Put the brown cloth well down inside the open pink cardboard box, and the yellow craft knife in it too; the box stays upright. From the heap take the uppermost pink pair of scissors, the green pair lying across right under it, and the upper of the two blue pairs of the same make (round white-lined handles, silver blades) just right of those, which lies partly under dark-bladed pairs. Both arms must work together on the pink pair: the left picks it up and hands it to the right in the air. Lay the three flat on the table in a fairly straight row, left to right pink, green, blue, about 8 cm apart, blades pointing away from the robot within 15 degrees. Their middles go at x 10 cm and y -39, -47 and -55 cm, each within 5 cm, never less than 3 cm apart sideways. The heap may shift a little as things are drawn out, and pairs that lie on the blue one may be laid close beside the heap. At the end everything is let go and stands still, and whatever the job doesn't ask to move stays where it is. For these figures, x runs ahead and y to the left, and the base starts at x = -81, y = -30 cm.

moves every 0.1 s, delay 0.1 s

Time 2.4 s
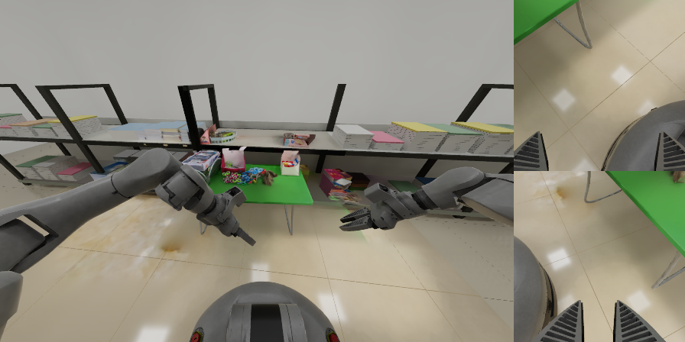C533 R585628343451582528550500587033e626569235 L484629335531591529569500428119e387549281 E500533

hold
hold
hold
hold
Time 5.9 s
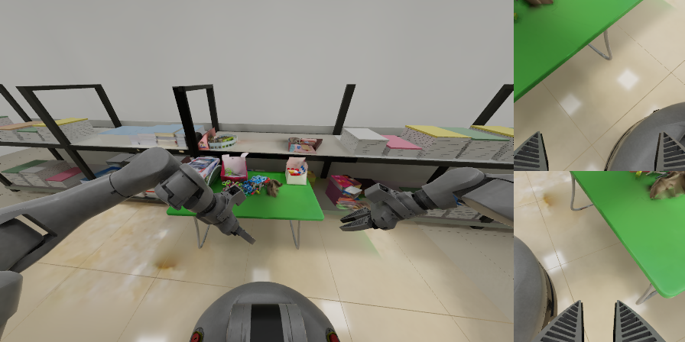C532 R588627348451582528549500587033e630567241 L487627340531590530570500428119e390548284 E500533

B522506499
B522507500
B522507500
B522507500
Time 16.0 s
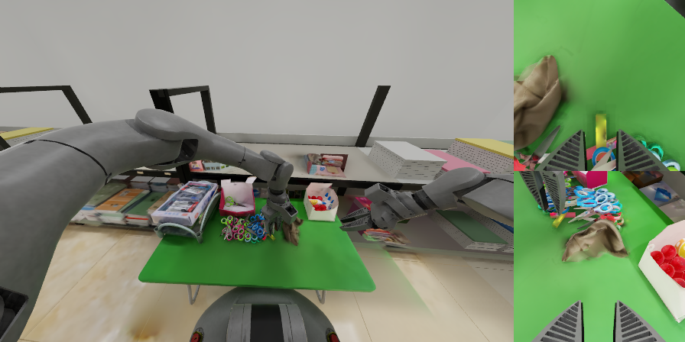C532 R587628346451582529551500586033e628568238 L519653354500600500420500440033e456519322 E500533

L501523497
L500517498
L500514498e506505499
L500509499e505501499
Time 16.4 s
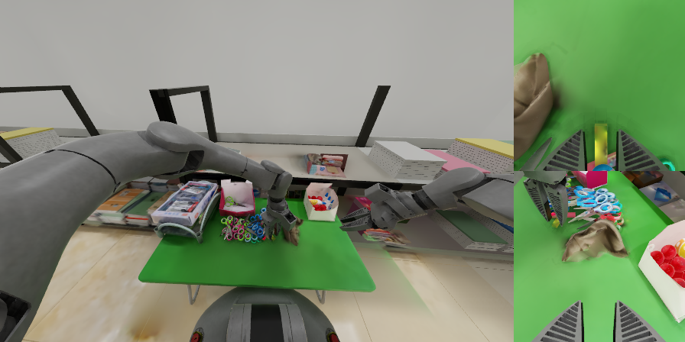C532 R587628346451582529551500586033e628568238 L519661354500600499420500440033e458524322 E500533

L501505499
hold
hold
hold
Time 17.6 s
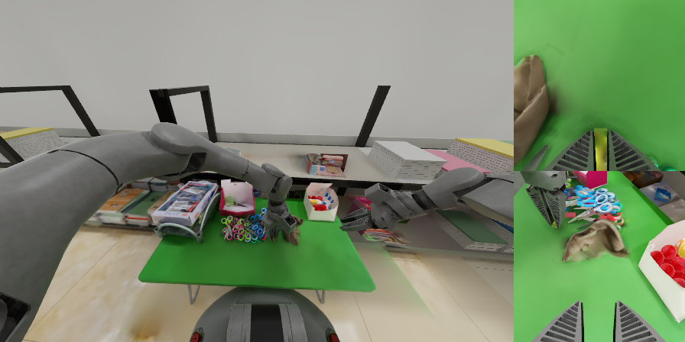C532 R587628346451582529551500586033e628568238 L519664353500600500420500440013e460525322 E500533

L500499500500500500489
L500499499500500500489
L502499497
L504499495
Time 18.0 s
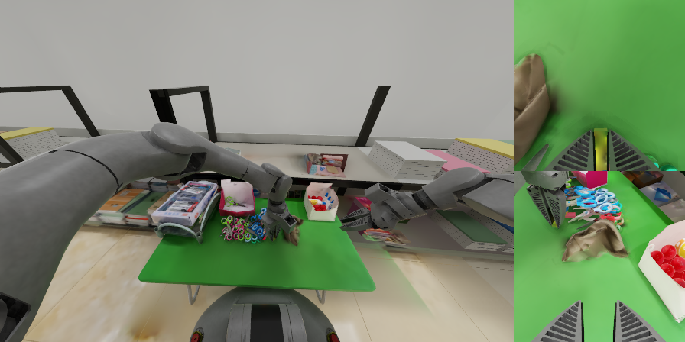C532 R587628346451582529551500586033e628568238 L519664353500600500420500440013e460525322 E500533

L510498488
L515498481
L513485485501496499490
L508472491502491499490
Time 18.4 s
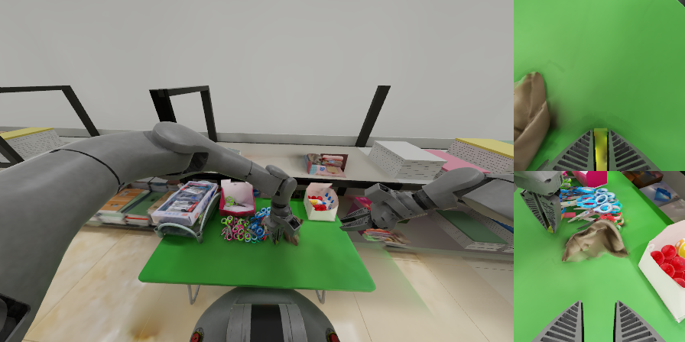C532 R587628346451582529551500586033e628568238 L523662348500600500420500439013e460523322 E500533

L500457503504485498490
L494450509505482498490
L483458523505481498490
L475470532505480498490
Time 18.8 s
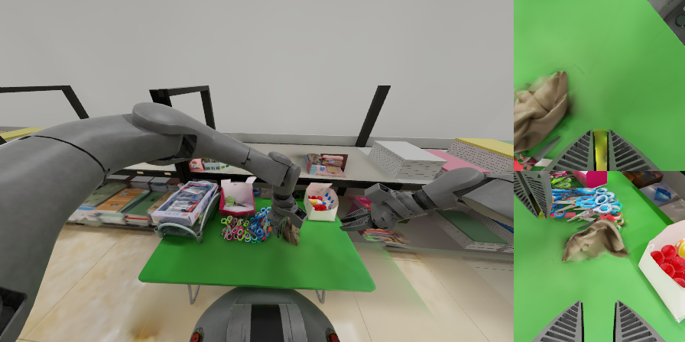C532 R587628346451582529551500586033e628568238 L523646348502600504434505425013e455515321 E500533

L466485544505480498490
L461494551505480498490
L458500554504480498490e475512501
L457502553503479498490e478516501
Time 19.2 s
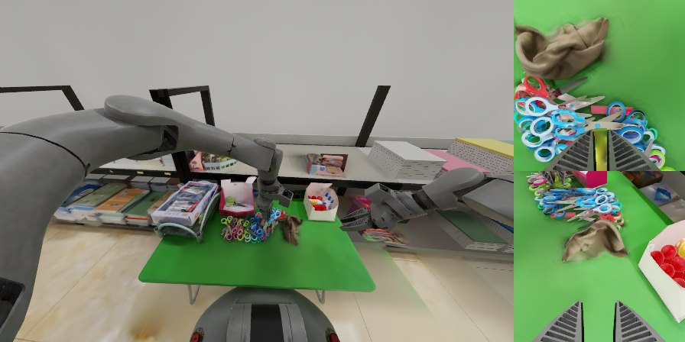C532 R587628346451582529551500586033e628568238 L511640366503599512457512411013e446512321 E500533

L456504552503479498490
L456504552504480498490
L461502548504482498490
L466502542503484499490
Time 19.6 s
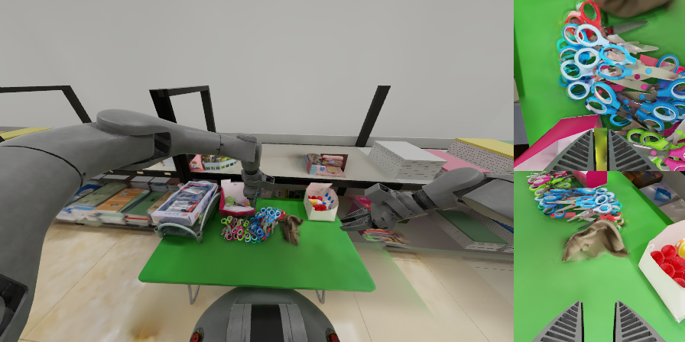C532 R587628346451582529551500586033e628568238 L495641387502598518483518403013e440517322 E500533

L477502529502489499490
L487502517501493499490
L496502507501497499490
L500501502
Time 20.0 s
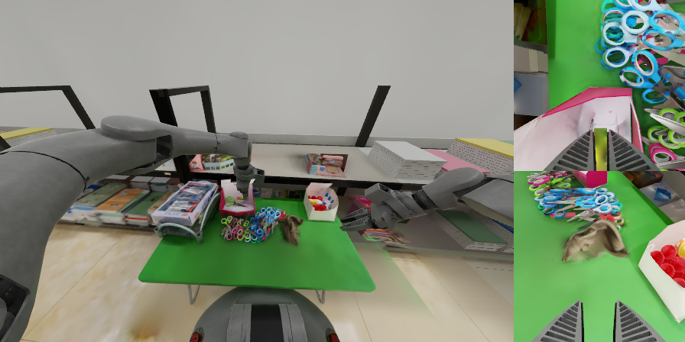C532 R588628346451582529551500586033e628568238 L486641398500598521497521402013e440519322 E500533

hold
hold
hold
L500506501
L500511502
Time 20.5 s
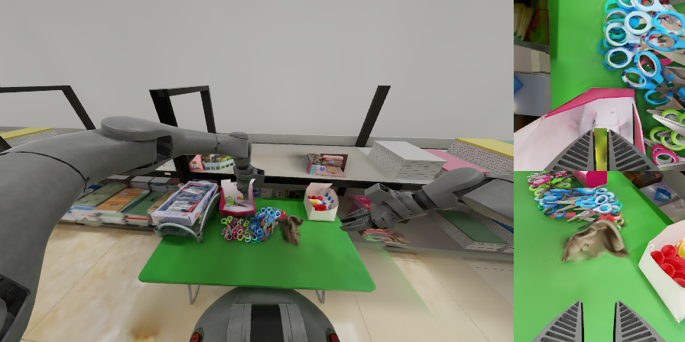C532 R588628346451582529551500586033e628568238 L486641399501598522497522402013e440520322 E500533

L500522504
L501531506
L501538507
L501539506
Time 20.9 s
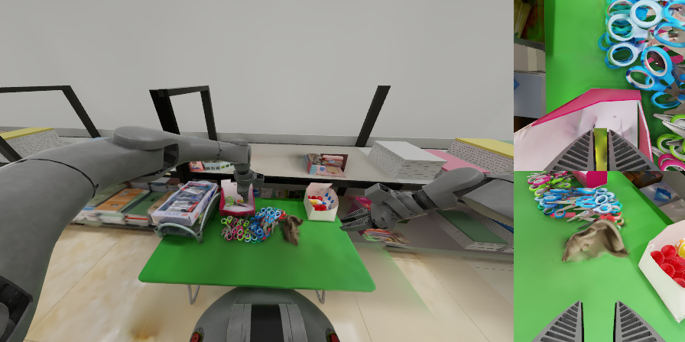C532 R588628346451582529551500586033e628568238 L486650401501598522498522402013e443526323 E500533

L501532504
L502524503
L502515503
L501510502
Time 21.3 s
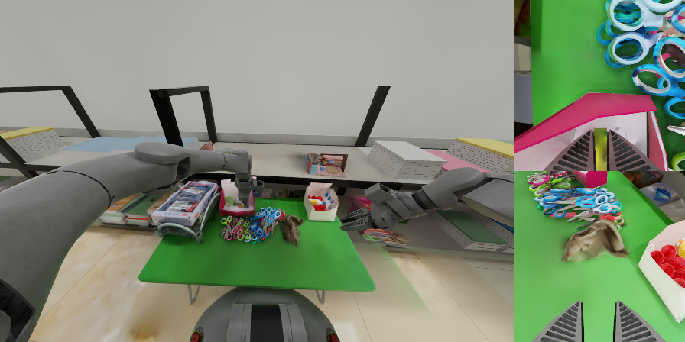C532 R588628346451582529551500586033e628568238 L486661403501598521498521402013e448533323 E500533

L500505501
hold
hold
hold
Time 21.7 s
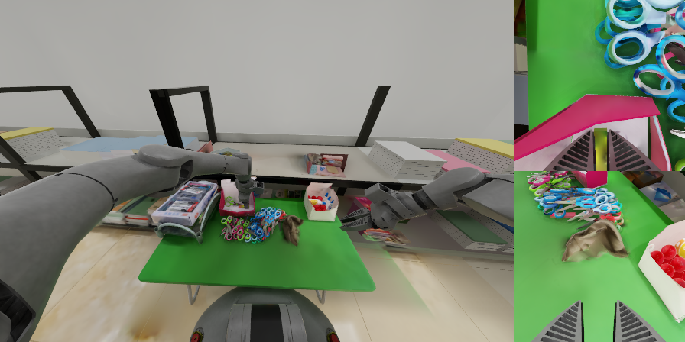C532 R588628346451582529551500586033e628568238 L486663403501598521498521402013e449535323 E500533

L500500501500501501514
L501499500500501500511
L501483496500500500509
L500467493
L499452493
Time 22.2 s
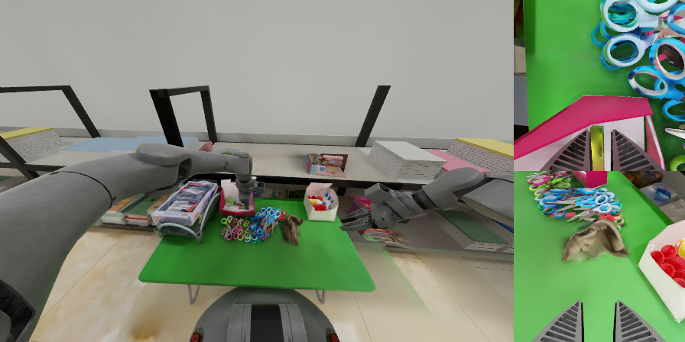C532 R588628346451582529551500586033e628568238 L487659402501598521497521402021e447532323 E500533

L498446492
L503449489500497499500
L509455486500494498500
L525473477500486495500
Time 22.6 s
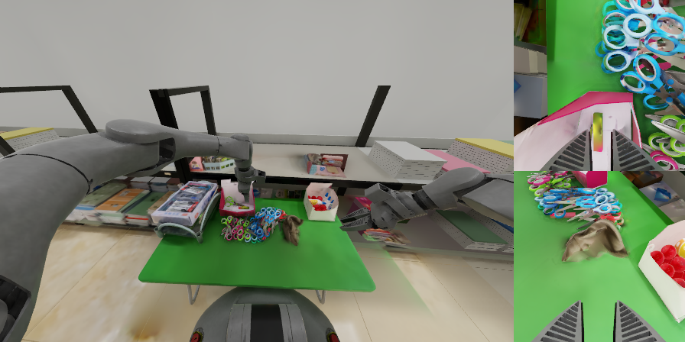C532 R588628346451582529551500586033e628568238 L488641397501598521500521402021e441521322 E500533

L539487472501479492500e499517501
L544502463499476492500
L546512456498475492500
L549510457499475492500
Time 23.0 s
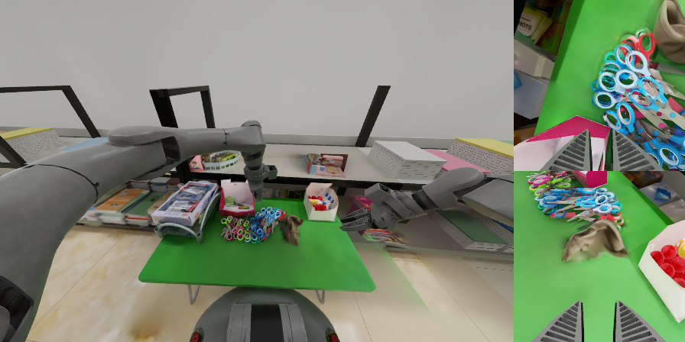C532 R588628346451582529551500586033e628568238 L503635387507597523529520406021e440523322 E500533

L557502459501470490500e520512502
L567500451500464488500e520515502
L575499444500459487500e522516501
L572497442498456488500e526501501
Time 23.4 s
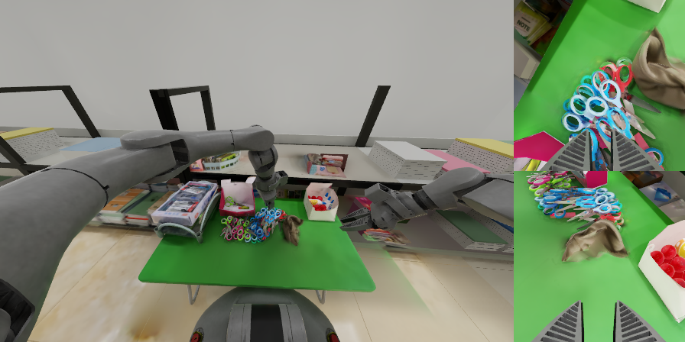C532 R588628346451582529551500586033e628568238 L518638379513596526547517413021e445525323 E500533

L562498440496454490500e533485499
L540499449496459494500e531480498
L520499462496467498500e527479497
L505498481498481501500e516485498
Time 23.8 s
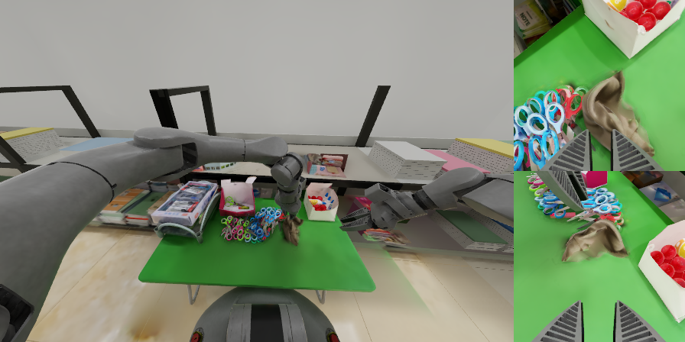C532 R587628346451582529551500586033e628568238 L538638364515595528576507435021e451524323 E500533

L504495499501495500500
L503497501
L501498500
L501499501
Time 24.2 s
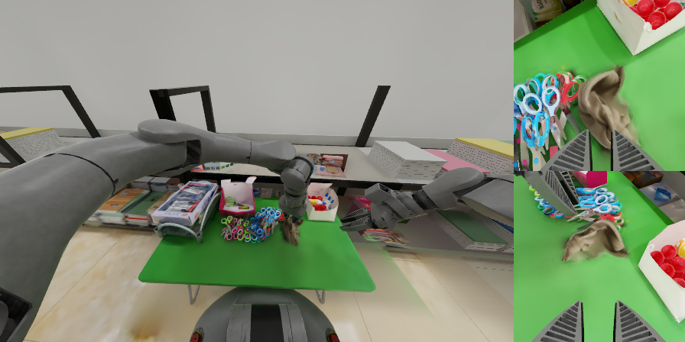C532 R587628346451582529551500586033e628568238 L539638361512595529582507443021e455521322 E500533

hold
hold
hold
hold
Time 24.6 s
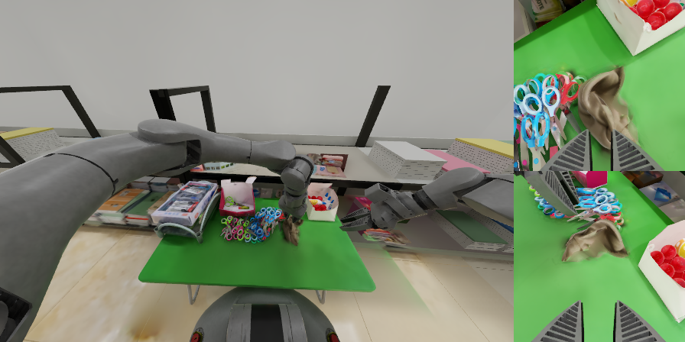C532 R587628346451582529551500586033e628568238 L539637361512595529582507444021e455521322 E500533

L501503501500500500540
L502507502500500500540
L504517503500500500540e514497498
L505526504500500500531e520498497
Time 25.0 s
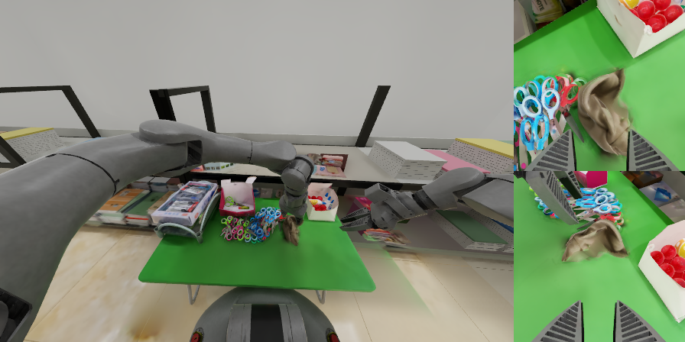C532 R587628346451582529551500586033e628568238 L540640362512595529582507444062e456522322 E500533

L509525509501500500521
L509528509501500500508
L507531505
L506530503e522511495
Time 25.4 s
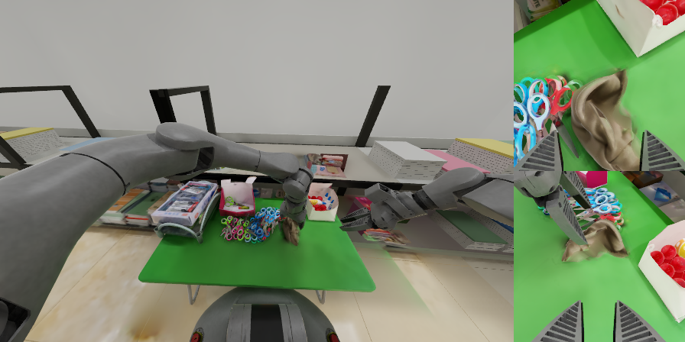C532 R588628346451582529551500586033e628568238 L542650365512595530583507444087e464524321 E500533

L505526503e520507495
L506518506
L504513504
L500510500
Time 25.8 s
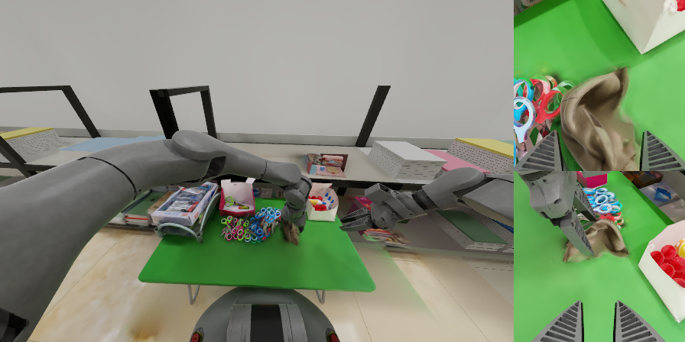C532 R588628346451582529551500586033e628568238 L544659368512595530583507444087e470528320 E500533

L499506498
L499504498
L499503498
L499502498
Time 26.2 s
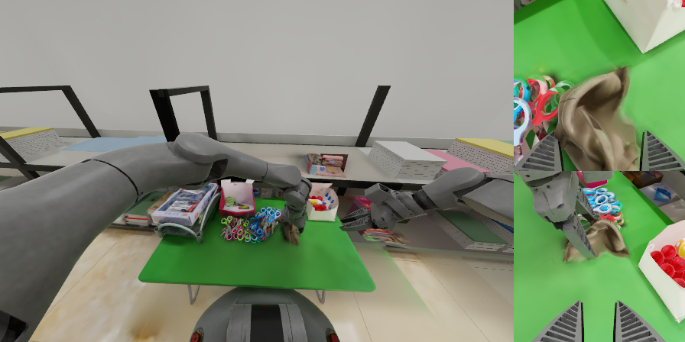C532 R588628346451582529551500586033e628568238 L545660368512595530583507445087e471529319 E500533

L499502499
L499502499
L499502499
hold
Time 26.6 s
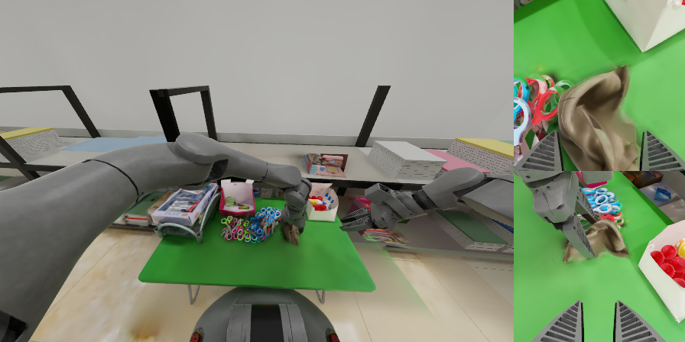C532 R588628346451582529551500586033e628568238 L544661368512595530583507444087e471529319 E500533

hold
hold
hold
L500500500500501500460
L500500500500501500460
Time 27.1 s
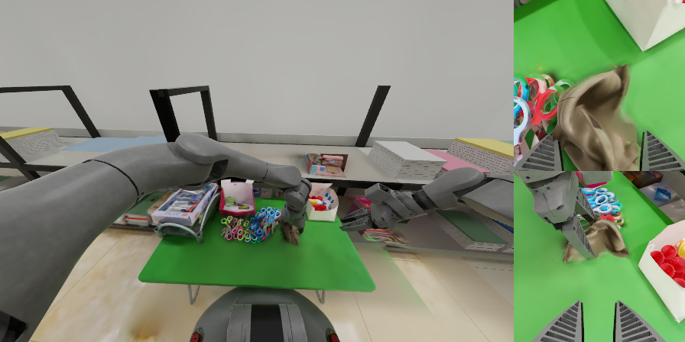C532 R588628346451582529551500586033e628568238 L545661367512595530582507444079e471529319 E500533

L497500502500500501460
L496500502500500501460
L497500501500499501460
L498500501500499500460
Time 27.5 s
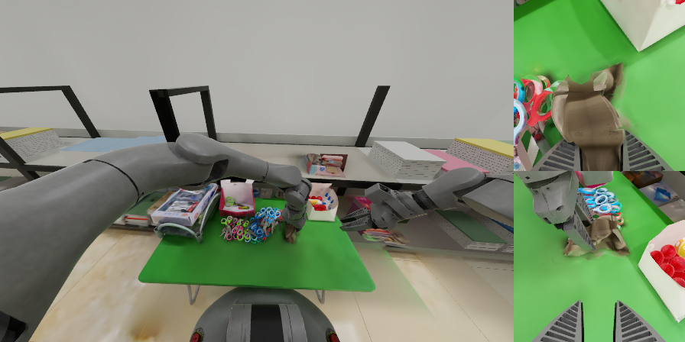C533 R586631351451582528549500587033e628572243 L544664371512595529583507444043e471532322 E500533

L498500501500500500460
L498493500500502500490
L498487500501504501490
L499471499501508501490
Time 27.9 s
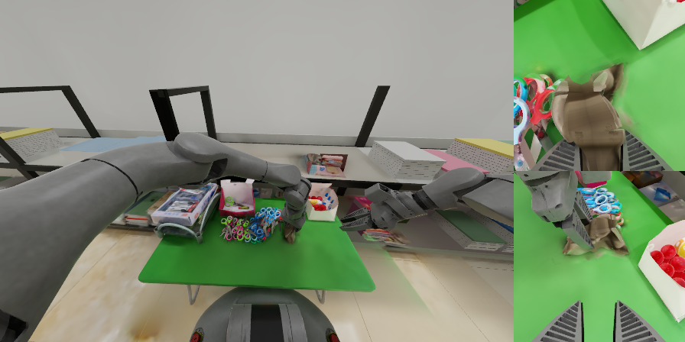C533 R586631351451582528549500587033e628572243 L543663371512595529582507443043e470530322 E500533

L500458499501512502490
L499448501501514502490
L498446501501515502490
L492450504501515502490
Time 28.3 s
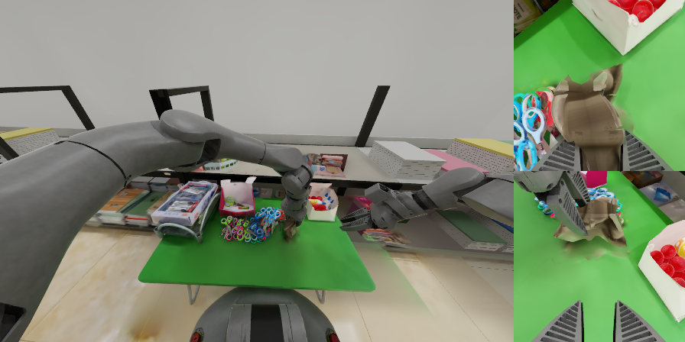C532 R588628346451582529551500586033e628568238 L543644365514595527570510429043e467516319 E500533

L486456507501515502490
L474468513501514502490e473481500
L465477518501514502490e466488502
L454489521500514502490
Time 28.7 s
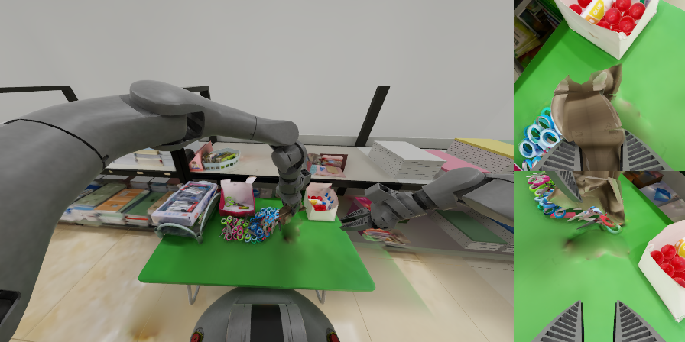C532 R588628346451582529551500586033e628568238 L536630369517595525553513416042e459506319 E500533

L449494523500514502490
L448496525500514502490
L448496525500514502490
L451494526500514501490
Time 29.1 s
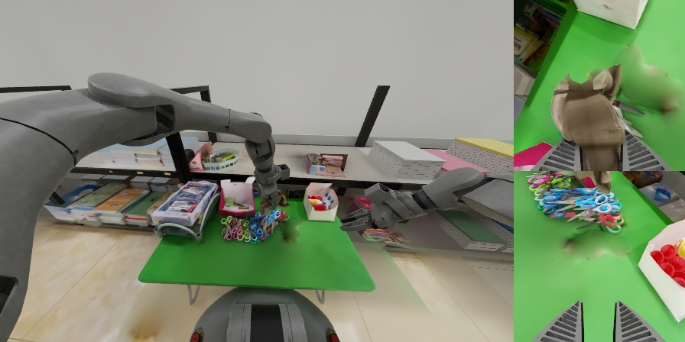C532 R588628346451582529551500586033e628568238 L516629378518596522533515407042e446503319 E500533

L452492526501514501490
L453492527501514501490
L454492527501514501490e475501495
L454492528501514501490e475505497
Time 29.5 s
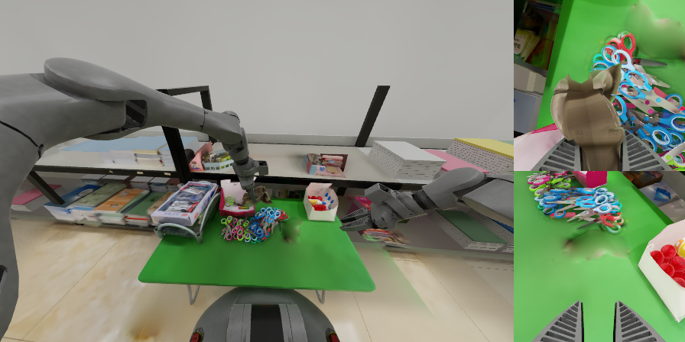C532 R588628346451582529551500586033e628568238 L495628389518597519512517402042e437500317 E500533

L452496525500514501490
L456497522500513500490
L463496521501511500490
L475498514500507500490
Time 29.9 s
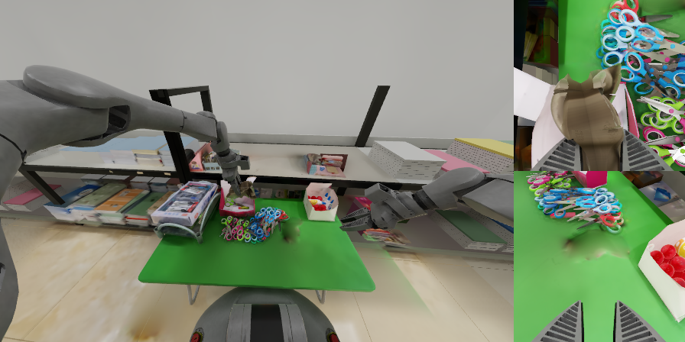C532 R588628346451582529551500586033e628568238 L476626399519597516493517402042e430503316 E500533

L484499508500505500490
L494499503
hold
hold
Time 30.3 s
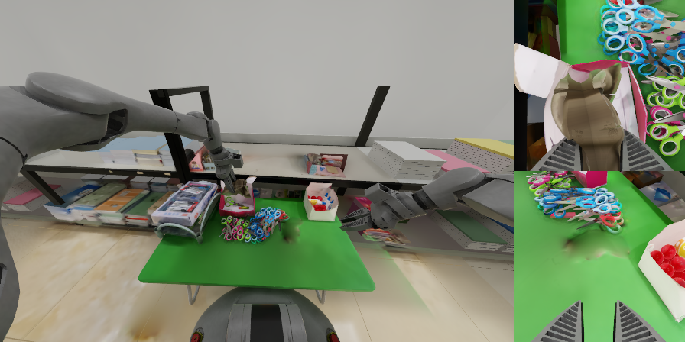C532 R588628346451582529551500586033e628568238 L470626402520597515487518402042e429505317 E500533

hold
L501505500
L501511502
L501525503
L502536504
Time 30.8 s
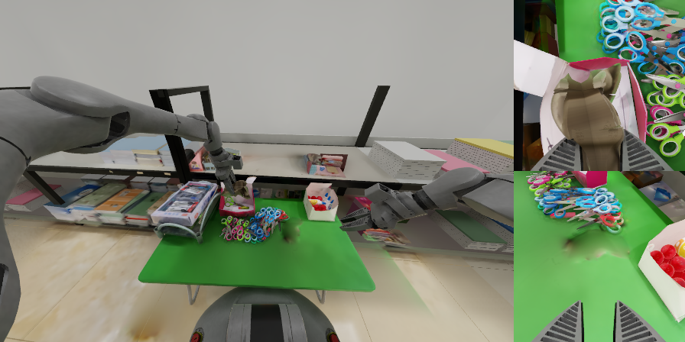C532 R588628346451582529551500586033e628568238 L470629402520597515487517402042e429507317 E500533

L502542503
L503542502
L503536501
L503529500
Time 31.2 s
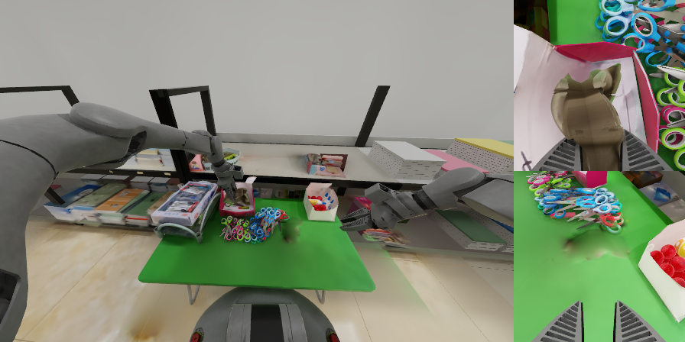C532 R588628346451582529551500586033e628568238 L470644404520597515487517402042e433517320 E500533

L503522500
L503518499
L503512500
L503507500
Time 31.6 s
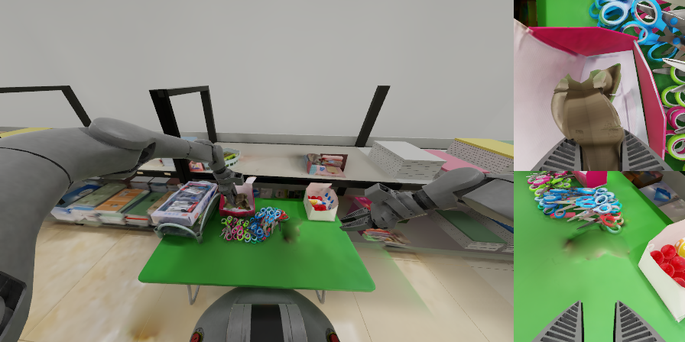C532 R588628346451582529551500586033e628568238 L470652404520597514487517402042e435523322 E500533

L503503501e497505500
L503501501e497504500
L499502498
L499501499
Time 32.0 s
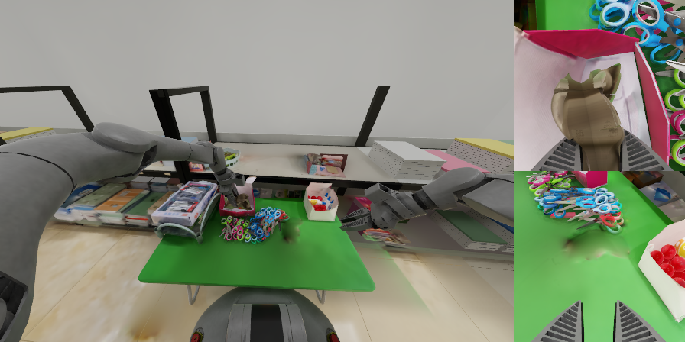C532 R588628346451582529551500586033e628568238 L471653404520597515487518403042e435524322 E500533

hold
hold
L500500500500500500533
L500500500500500500533
